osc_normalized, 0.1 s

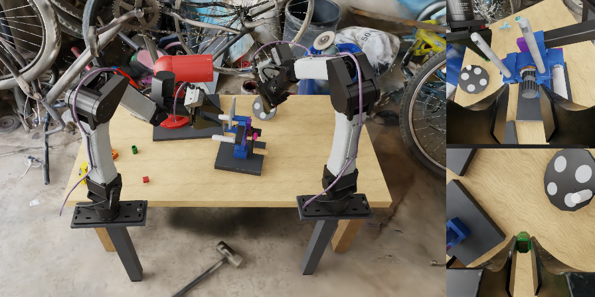R 368 -170 530, 40 37 -84, 63 -78 -4, 18. L 261 3 591, -13 -99 -11, -93 16 -34, 39. Camera -578 26 1402, 66 -3 -75, -4 -100 0

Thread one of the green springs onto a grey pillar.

[-0.044, 0.080, 0.156, 0.013, 0.005, 0.112, 1.00, -0.021, 0.051, 0.085, -0.053, -0.150, 0.064, 0.09]
